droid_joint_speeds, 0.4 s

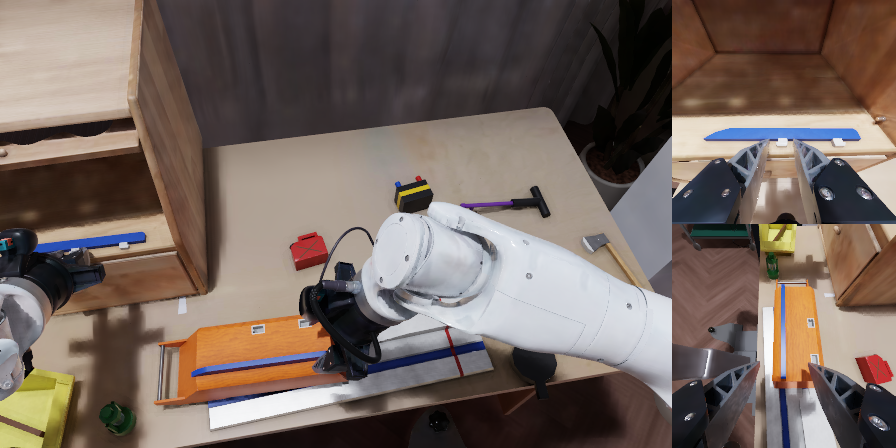R joints -35 -39 25 -120 24 58 53, 325 -24 161, 0 48 -87, 100 -2 -1, 59. L joints -29 -11 55 -118 -105 6 33, 494 319 182, 79 0 -62, 0 -100 1, 26. Camera 88 -12 817, 54 -8 -84, -14 -99 0

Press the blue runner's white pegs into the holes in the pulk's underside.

[0.00, 0.00, 0.00, 0.00, 0.00, 0.00, 0.00, 0.30, 0.05, -0.04, 0.02, 0.02, 0.01, -0.08, -0.01, 0.70]
